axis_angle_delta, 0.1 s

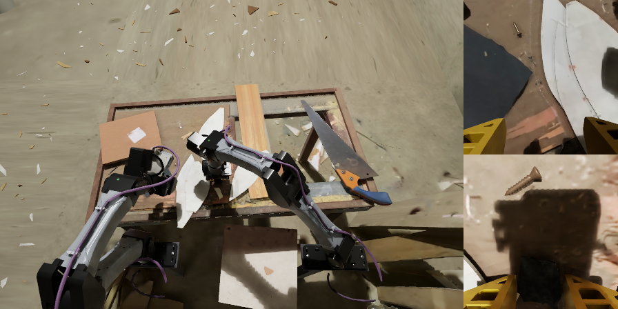R 277 84 12, 0 0 -100, 6 -100 0, 28. L 223 259 109, 46 -16 -87, -33 -94 0, 51. Camera -133 11 922, 49 2 -87, 2 -100 -1

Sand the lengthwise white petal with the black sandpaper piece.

right position: 1.3 -0.5 0.2; rotation: -0.92 -0.40 0.00 1.0; gripper: 2.5
left position: 0.0 0.0 0.0; gripper: 5.1
